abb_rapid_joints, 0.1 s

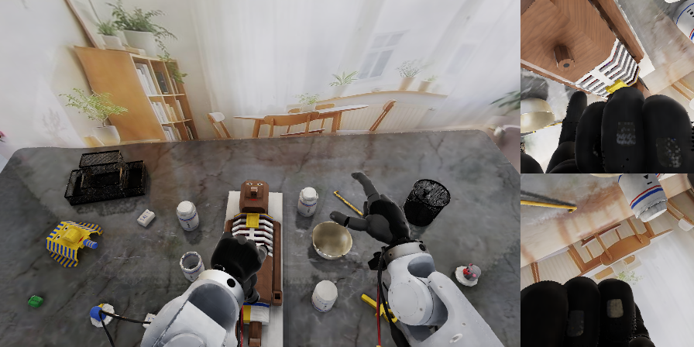R joints -98 -65 81 -90 -41 -3 -15, 503 -220 126, 51 79 -34, -85 52 -8, 95, tips -70 -83 215, -52 -215 208, -6 -114 116, 1 -118 100, 4 -112 83. L joints 96 -70 -47 -121 107 10 -44, 347 16 117, -1 -18 -98, 100 -6 0, 63, tips -41 127 202, -27 205 195, -13 134 98, -5 130 90, 3 129 80. Camera 98 -12 714, 66 -1 -75, -1 -100 0
T_ROB_R: MoveAbsJ [-98.0,-65.4,81.0,-90.2,-40.8,-2.9,-14.7], vmax, fine, tool0;
T_ROB_R: g_MoveTo 95.0;
T_ROB_R: Set_thumb [-69.6,-83.4,214.9];
T_ROB_R: Set_index [-51.9,-215.2,207.7];
T_ROB_R: Set_middle [-5.8,-114.2,115.9];
T_ROB_R: Set_ring [1.1,-117.6,99.7];
T_ROB_R: Set_little [3.9,-112.4,82.8];
T_ROB_L: MoveAbsJ [96.3,-70.5,-47.3,-121.1,107.5,9.5,-44.5], vmax, fine, tool0;
T_ROB_L: g_MoveTo 62.6;
T_ROB_L: Set_thumb [-40.6,126.8,202.1];
T_ROB_L: Set_index [-27.1,205.1,194.6];
T_ROB_L: Set_middle [-13.5,134.3,98.2];
T_ROB_L: Set_ring [-4.9,129.9,90.4];
T_ROB_L: Set_little [3.1,128.6,80.3];

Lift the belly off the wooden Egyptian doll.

T_ROB_L: g_MoveTo 61.6;
